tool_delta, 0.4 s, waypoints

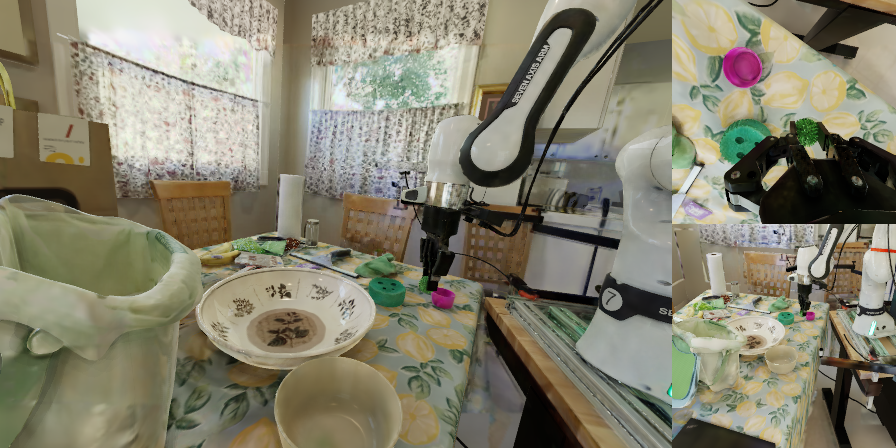R 227 230 561, -2 100 -2, -1 -2 -100, 32. Camera 326, 2 20 98, 100 -8 0

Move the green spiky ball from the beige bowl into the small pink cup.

R554435507502501531469
